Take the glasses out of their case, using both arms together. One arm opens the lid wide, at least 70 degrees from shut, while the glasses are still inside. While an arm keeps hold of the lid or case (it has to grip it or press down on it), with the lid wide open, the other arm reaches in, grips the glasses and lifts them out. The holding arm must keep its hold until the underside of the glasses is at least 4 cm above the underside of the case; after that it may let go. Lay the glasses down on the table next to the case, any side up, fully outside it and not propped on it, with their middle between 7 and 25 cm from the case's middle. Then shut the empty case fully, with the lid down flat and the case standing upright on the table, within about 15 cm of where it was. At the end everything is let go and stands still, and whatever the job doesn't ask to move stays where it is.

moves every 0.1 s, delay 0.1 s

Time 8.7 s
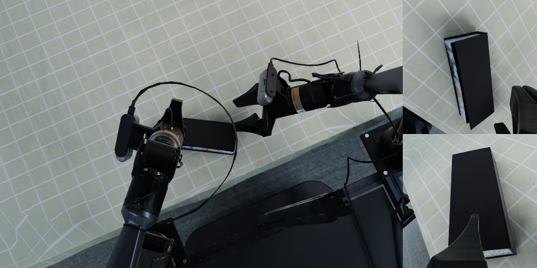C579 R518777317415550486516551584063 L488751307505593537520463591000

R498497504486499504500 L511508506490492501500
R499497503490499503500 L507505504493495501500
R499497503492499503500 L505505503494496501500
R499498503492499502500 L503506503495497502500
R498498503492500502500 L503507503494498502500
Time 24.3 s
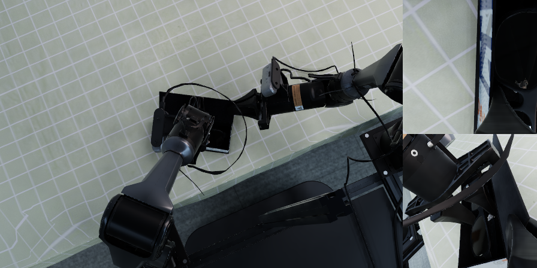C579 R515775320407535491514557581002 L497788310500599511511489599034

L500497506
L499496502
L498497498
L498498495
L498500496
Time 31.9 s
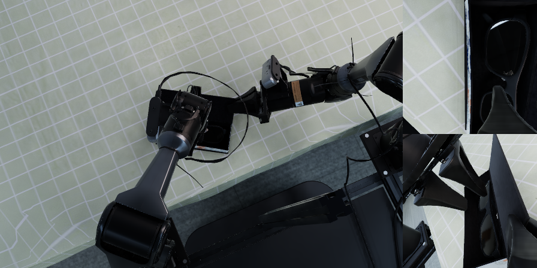C579 R515776321406532487513568572002 L495778312500600508512492599032

L504507497
L503507497
L503506497
L503506497
L504506498
L504506498
L503506498
L503506497
L504505498
L503505498
L503505498
L503505497
L504505498
L504505498
L503505498
L503505498
L503505497
L503506497
L503505498
L503505498
L503505498
L504505498
L504505498
L503505498
L503504498
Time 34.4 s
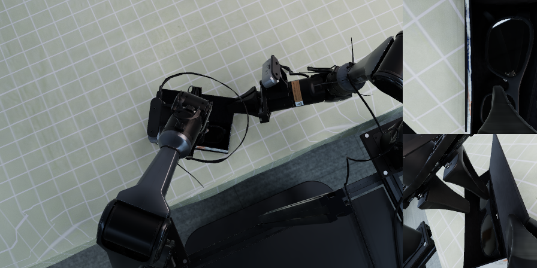C579 R515776321406531486513569572002 L496779312500600508512492599032

L502504498
L504509496498500499500
L505514495
L505517495
L504517496
L504515498
L503514498
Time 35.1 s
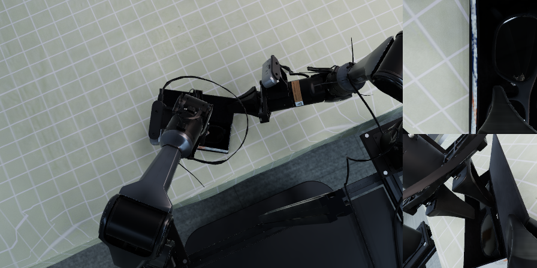C579 R515776321406531486513569572002 L496784311500600507512493599032

L503512496
L502510494
L502508493
L502507493
L502505494
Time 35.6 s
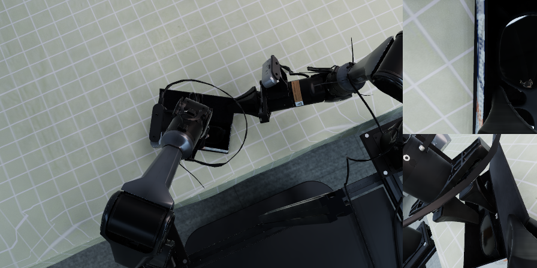C579 R515776321406531486513569572002 L496787310500600507512493599032

L502504495
L502505498
L503505501
L503507501
L502509501
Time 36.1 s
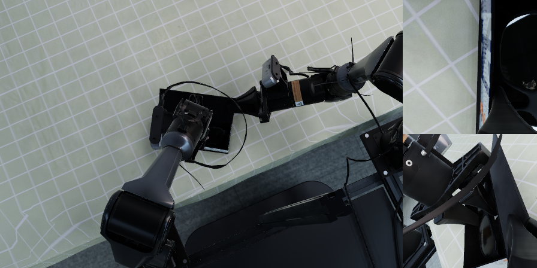C579 R515776321406531486513569572002 L496788310500600507512493599032

L502509500
L502509499
L501508498
L501506498
L501504498
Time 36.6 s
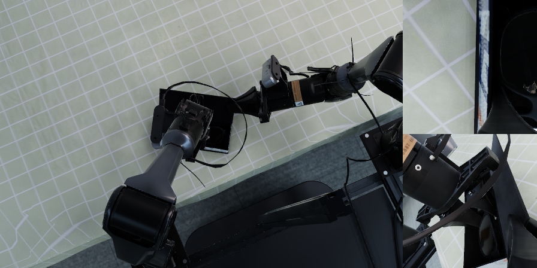C579 R515776321406531486513569572002 L497790310500600507512493599032

L501504498
L501504498
L501504498
L501504498
L501504498
L501503498
L500502498
L500501498
L500501498
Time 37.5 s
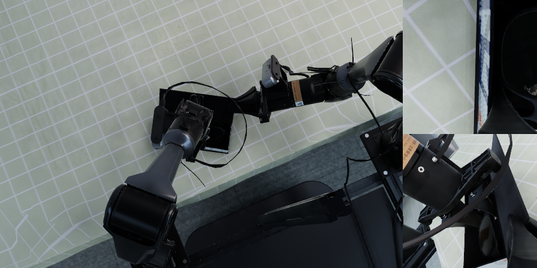C579 R515776321406531486513569572002 L497790310501600508512492599032

L500501498
L500501498
L500501498
L500501498
L500501498
L500501498
L500501498
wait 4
L500499500499501500495
L499498501499501500495
L499498502500501500490
L499498502500500500495
L499498502500500500490
L499498501500500500490
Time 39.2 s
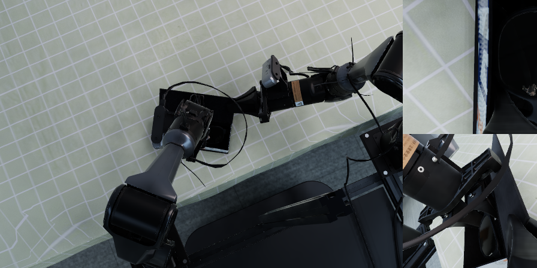C579 R515776321406531486513569572002 L497790310501600508512492599028

L499498501500500500495
L498498501500500500495
L498499501500500500495
L498498501500500500505
L498498501
L498499501
L498499501
L498498501
L498498502
L498498501
L498498501
L498498501
L498498501
L498498501
L498499501
L499499501
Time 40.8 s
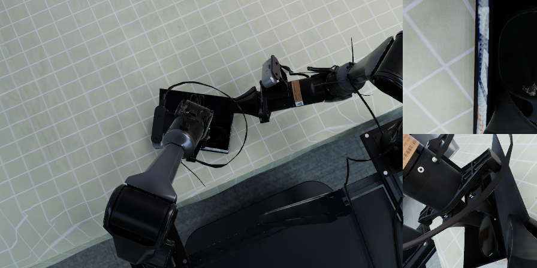C579 R515776321406531486513569572002 L497790310501600508512492599028

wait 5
L500497501
L500495501
L500492501
L500489503
L500490504
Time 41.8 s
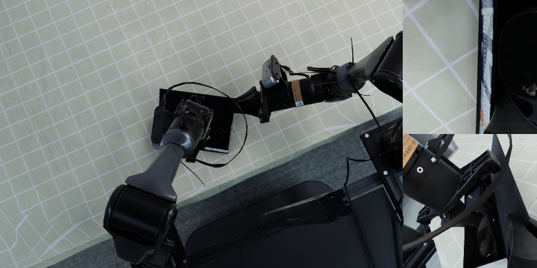C579 R515776321406531486513569571002 L497790310501600506512494599028

L500492504
L501494505
L501494505
L501494505
L501494505
L501494505
L501494505
L501495505
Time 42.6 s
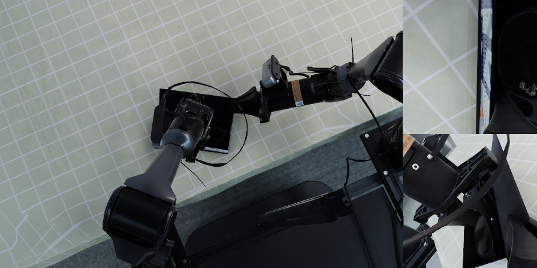C579 R515776321406531486513569571002 L497788310501600506513494599028

L500497504
L500498502
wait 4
L500497502
L500494502
L500494502
L500493501
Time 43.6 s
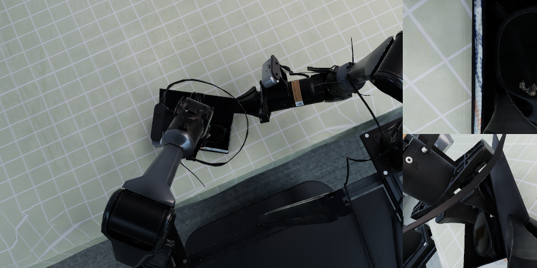C579 R515776321406531486513569571002 L497786311501600507512493599028

L500492501
L499493500
L500493500
L500492500
L500493501
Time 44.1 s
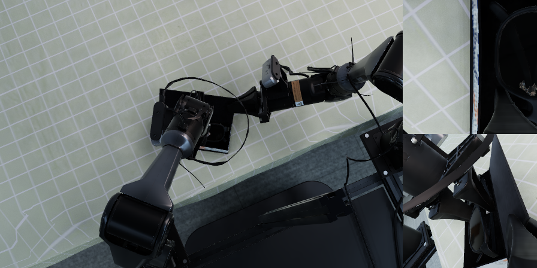C579 R515776321406531486513569571002 L497783311501600507512493599028

L500493501
L500493500
L500493500
L500492500
L500492500
